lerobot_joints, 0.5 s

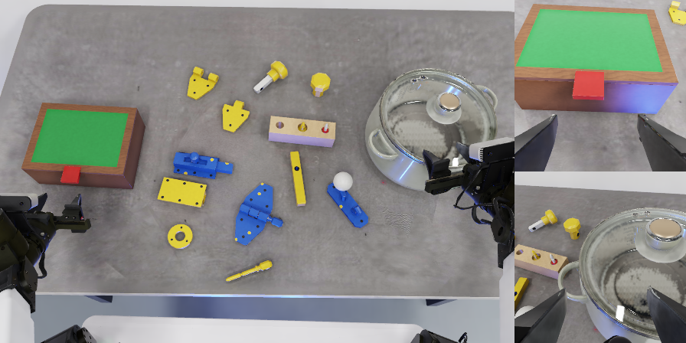R joints -20 64 47 -17 -34 -15, 347 -329 216, 82 27 -50, 27 -96 -8, 63. L joints 29 54 22 -4 26 16, 282 374 116, 82 -2 -57, -1 -100 2, 64. Camera 2 1 882, 41 0 -91, 1 -100 1
{"right_j1.pos": -20.1, "right_j2.pos": 63.7, "right_j3.pos": 47.1, "right_j4.pos": -16.9, "right_j5.pos": -34.0, "right_j6.pos": -15.5, "right_grip.pos": 71, "left_j1.pos": 29.3, "left_j2.pos": 53.9, "left_j3.pos": 21.9, "left_j4.pos": -4.5, "left_j5.pos": 25.5, "left_j6.pos": 16.1, "left_grip.pos": 72}

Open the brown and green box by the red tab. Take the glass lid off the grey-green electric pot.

{"right_j1.pos": -26.2, "right_j2.pos": 78.0, "right_j3.pos": 58.3, "right_j4.pos": -18.3, "right_j5.pos": -41.9, "right_j6.pos": -26.3, "right_grip.pos": 71, "left_j1.pos": 29.3, "left_j2.pos": 62.0, "left_j3.pos": 23.5, "left_j4.pos": 1.6, "left_j5.pos": 25.7, "left_j6.pos": 18.3, "left_grip.pos": 71}
